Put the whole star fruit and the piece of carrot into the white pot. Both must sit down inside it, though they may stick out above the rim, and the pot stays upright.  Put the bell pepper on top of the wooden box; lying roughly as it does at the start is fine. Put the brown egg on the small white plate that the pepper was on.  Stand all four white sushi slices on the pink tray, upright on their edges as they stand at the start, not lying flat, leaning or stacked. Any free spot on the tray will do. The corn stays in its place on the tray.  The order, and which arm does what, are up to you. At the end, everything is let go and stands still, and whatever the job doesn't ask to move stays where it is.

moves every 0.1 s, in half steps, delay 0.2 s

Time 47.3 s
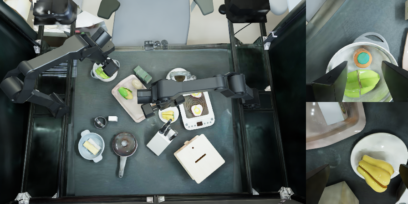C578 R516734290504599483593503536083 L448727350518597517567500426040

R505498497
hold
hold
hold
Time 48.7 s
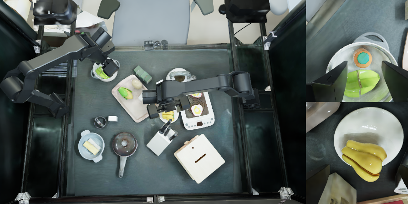C578 R520741287507596475596501528083 L448727350518597517567500426040

hold
hold
hold
hold
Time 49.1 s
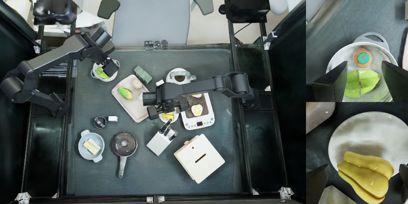C578 R521745287507596475596500528083 L448727350518597517567500426040

R500500500500500500460
R500500500500500500460
R500500500500500500468
R500500500500500500482
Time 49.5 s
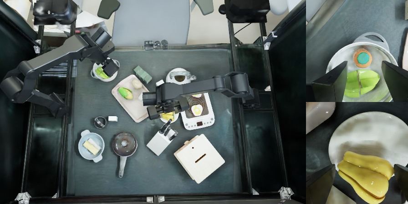C578 R521745287507596475596500528062 L448727350518597517567500426040

R500488500500502500483
R500476500500500500483
R501482502
R500480500
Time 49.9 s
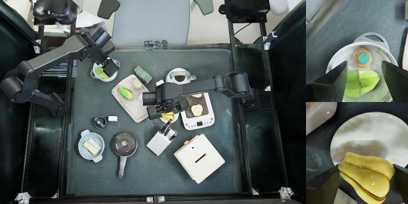C578 R520744287507596475596501527054 L448727350518597517567500426040

R502476499
R502480499
R502492499
hold
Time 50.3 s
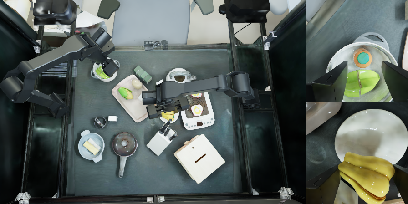C578 R520739287507596475596500527054 L448727350518597517567500426040

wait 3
R503488501
R516456505498500505490
R536414509498500510490
R560386513497500513490
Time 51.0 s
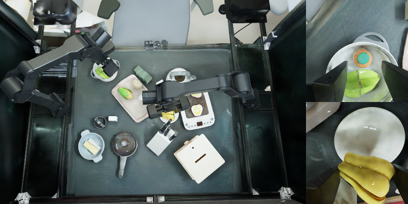C578 R521737287506597475596501527054 L448727350518597517567500426040

R574378515496500515490
R585384514496500515490
R585400510498500514490
R573426509499500512490
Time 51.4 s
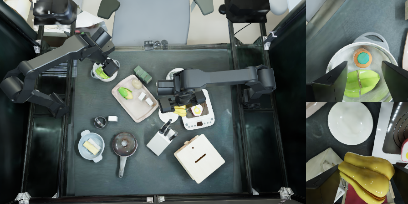C578 R533715289498596473596510527054 L448727350518597517567500426040

R549456505499500507490
R521484501
R504496500
hold
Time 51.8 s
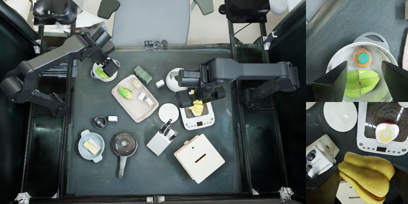C578 R545701291491596472595517527054 L448727350518597517567500426040

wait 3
R499502489499498498490
R494508461500496496490
R490516420498490492490
R492522384499488489490
